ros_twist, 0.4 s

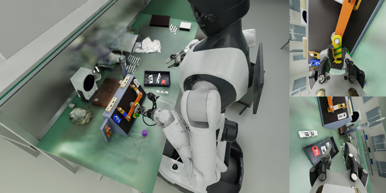R 273 -282 201, 60 73 -34, 62 -15 77, 36. L 332 119 116, 87 -20 -44, -48 -37 -79, 25. Camera 48 628 995, 26 -56 -79, -91 -41 0

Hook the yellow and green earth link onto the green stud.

right_twist: {linear: {x: 0.000, y: 0.000, z: 0.000}, angular: {x: 0.00, y: 0.00, z: 0.00}}
right_gripper: {position: 0.036}
left_twist: {linear: {x: 0.010, y: 0.001, z: -0.005}, angular: {x: 0.00, y: 0.00, z: 0.00}}
left_gripper: {position: 0.000}
